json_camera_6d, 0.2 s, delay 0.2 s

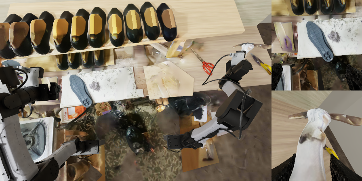R 628 -177 811, 66 -59 47, 67 18 -72, 47. L -384 -8 592, -3 -21 98, 100 -5 2, 94. Camera 878, 0 -30 -96
{"right": {"position": [0.628, -0.177, 0.811], "rotation": [-0.339, -0.784, -0.519, 0.673, 0.184, -0.717], "gripper": 0.047}, "left": {"position": [-0.384, -0.008, 0.592], "rotation": [-0.041, -0.977, -0.211, 0.999, -0.046, 0.018], "gripper": 0.094}}

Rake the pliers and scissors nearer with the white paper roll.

{"right": {"position": [0.700, -0.178, 0.842], "rotation": [-0.263, -0.837, -0.481, 0.625, 0.232, -0.745], "gripper": 0.005}, "left": {"position": [-0.384, -0.008, 0.592], "rotation": [-0.041, -0.976, -0.212, 0.999, -0.045, 0.018], "gripper": 0.094}}
